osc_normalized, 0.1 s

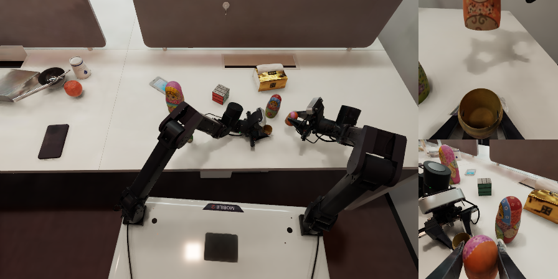R 378 -257 123, 53 80 -28, 83 -55 -2, 34. L 371 -176 20, 7 -96 -29, -100 -7 1, 36. Camera -187 45 866, 51 2 -86, 6 -100 1

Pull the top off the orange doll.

[0.002, 0.003, -0.006, 0.000, 0.000, 0.000, 0.54, 0.000, 0.000, 0.000, 0.000, 0.000, 0.000, 0.37]
